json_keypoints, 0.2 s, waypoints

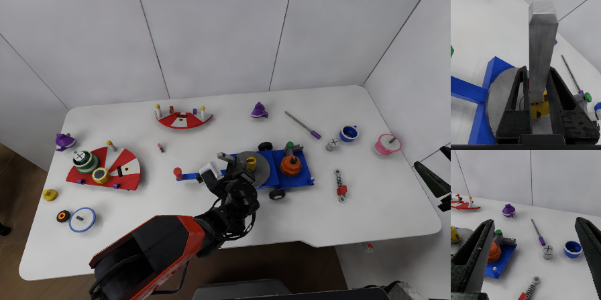R 250 -366 289, 93 36 0, 36 -93 -1, 70. L 367 8 114, 97 -12 -23, 7 -73 68, 14. Camera 73 61 688, 51 -5 -86, -9 -100 0
{"right": {"points": [137.9, -408.9, 289.0, 234.1, -324.2, 289.9, 266.1, -408.0, 288.9]}, "left": {"points": [250.7, 23.1, 141.2, 367.7, -4.2, 125.1, 365.4, 20.7, 102.2]}}

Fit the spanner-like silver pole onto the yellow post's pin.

{"right": {"points": [137.9, -408.8, 289.0, 234.1, -324.1, 289.9, 266.0, -408.3, 288.8]}, "left": {"points": [249.9, 17.6, 139.0, 366.4, -6.0, 119.4, 365.3, 8.5, 105.7]}}
